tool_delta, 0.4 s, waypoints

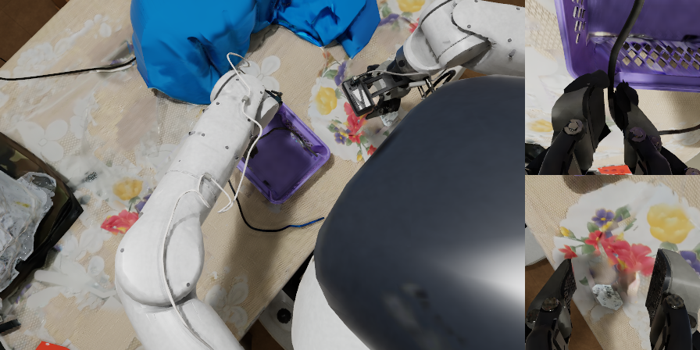R 221 803 285, -38 90 -20, -40 3 92, 60. L -55 870 196, -9 99 -11, 77 0 -64, 4. Camera 962, 0 99 16, 100 0 0

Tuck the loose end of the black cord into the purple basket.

R526462540510496491489 L506509504495502465496
